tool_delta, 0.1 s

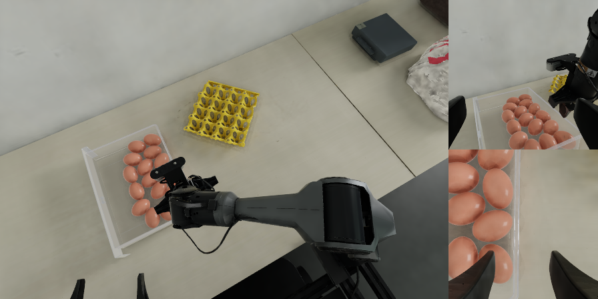R -110 651 153, -15 92 36, 89 -3 46, 49. L -216 508 -57, -8 1 100, 99 11 8, 99. Camera 755, -1 92 39, 100 1 0

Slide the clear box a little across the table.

R491495527504514501499
